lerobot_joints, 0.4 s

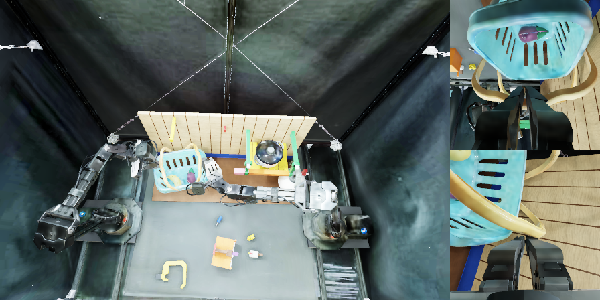R joints -10 23 0 -81 41 9, 236 90 200, 74 55 -39, 31 23 92, 0. L joints 79 -30 43 -51 70 91, 197 277 215, 3 -76 -65, 100 5 -1, 0. Camera -216 12 1228, 44 -1 -90, 2 -100 2
{"right_j1.pos": -9.8, "right_j2.pos": 22.7, "right_j3.pos": -0.5, "right_j4.pos": -80.5, "right_j5.pos": 40.6, "right_j6.pos": 9.1, "right_grip.pos": 0, "left_j1.pos": 79.2, "left_j2.pos": -29.9, "left_j3.pos": 43.3, "left_j4.pos": -51.0, "left_j5.pos": 70.2, "left_j6.pos": 90.5, "left_grip.pos": 0}

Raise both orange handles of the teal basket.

{"right_j1.pos": -8.2, "right_j2.pos": 25.3, "right_j3.pos": -7.4, "right_j4.pos": -76.7, "right_j5.pos": 41.6, "right_j6.pos": 3.5, "right_grip.pos": 0, "left_j1.pos": 74.8, "left_j2.pos": -28.7, "left_j3.pos": 40.7, "left_j4.pos": -50.6, "left_j5.pos": 67.3, "left_j6.pos": 87.0, "left_grip.pos": 0}
